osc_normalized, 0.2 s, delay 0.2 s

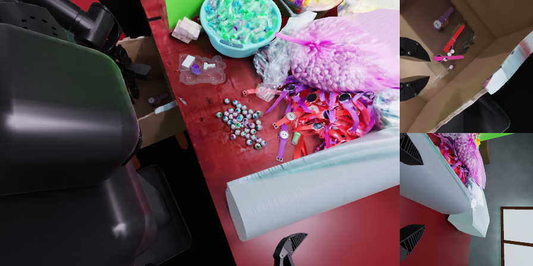R 367 -327 217, 93 27 -26, 27 -96 -2, 94. L 122 388 -90, -2 -22 -98, -72 -68 17, 25. Camera 153 -173 751, 16 33 -93, 90 -44 0

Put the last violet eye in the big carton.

[0.000, 0.000, 0.000, 0.000, 0.000, 0.000, -1.00, 0.196, -0.098, 0.310, -0.042, 0.027, 0.120, 0.45]
